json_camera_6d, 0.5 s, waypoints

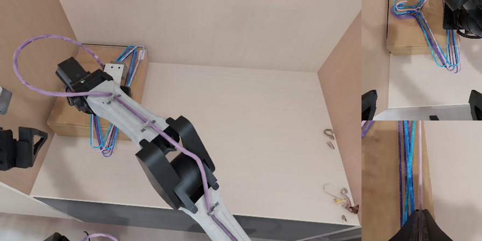R -173 -72 718, 15 -16 98, 99 10 -14, 2. L -311 27 461, 10 -18 98, 99 11 -8, 89. Camera 705, 0 -52 -85
{"right": {"position": [-0.173, -0.072, 0.718], "rotation": [0.073, -0.982, -0.172, 0.985, 0.098, -0.140], "gripper": 0.002}, "left": {"position": [-0.311, 0.027, 0.461], "rotation": [0.094, -0.978, -0.186, 0.991, 0.110, -0.078], "gripper": 0.089}}

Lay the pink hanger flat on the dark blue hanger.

{"right": {"position": [-0.186, -0.081, 0.722], "rotation": [0.104, -0.965, -0.240, 0.986, 0.131, -0.099], "gripper": 0.000}, "left": {"position": [-0.311, 0.027, 0.461], "rotation": [0.094, -0.978, -0.188, 0.991, 0.110, -0.078], "gripper": 0.090}}
